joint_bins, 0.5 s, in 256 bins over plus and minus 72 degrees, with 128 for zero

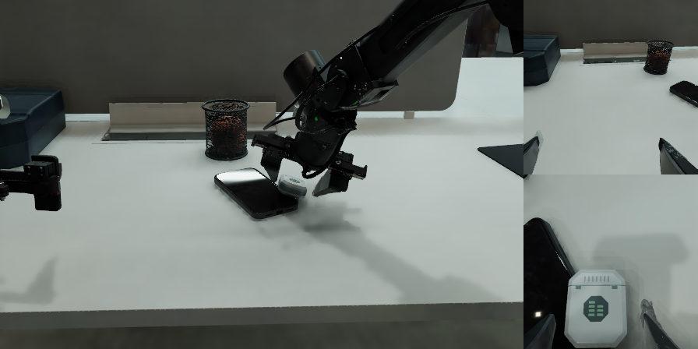R joints 33 114 74 -12 7 38, 434 -53 31, 56 23 -80, -5 -95 -30, 63. L joints -1 1 0 -6 5 0, 245 285 134, 98 -9 -15, -9 -100 1, 87. Camera -333 -13 379, 92 2 -40, 2 -100 0

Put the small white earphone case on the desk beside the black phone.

128 130 129 129 128 128 26 128 128 128 128 128 128 253
